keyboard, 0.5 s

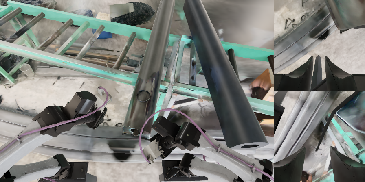R 149 737 198, -27 96 7, -56 -21 80, 46. L -150 646 273, 43 77 48, 75 -1 -66, 21. Camera 1563, 2 83 55, 100 -3 0

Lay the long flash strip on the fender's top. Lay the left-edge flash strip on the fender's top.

R> d6 f4 w21 k9 e9 j11 z6 L> d37 f50 s25 i10 q4 l7 z6
